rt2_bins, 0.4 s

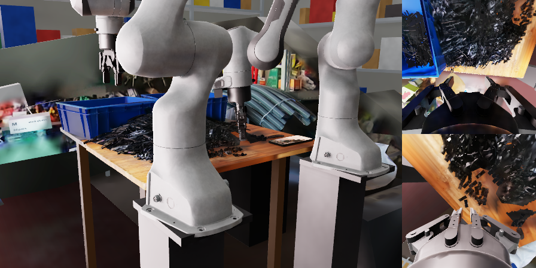R 224 -101 73, -7 -8 -99, 78 -62 0, 22. L 540 207 234, 3 1 -100, -100 -8 -3, 80. Camera -635 662 337, 80 -56 -23, -57 -82 0

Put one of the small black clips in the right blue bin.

0 128 128 128 128 128 128 189 113 140 134 127 133 126 0
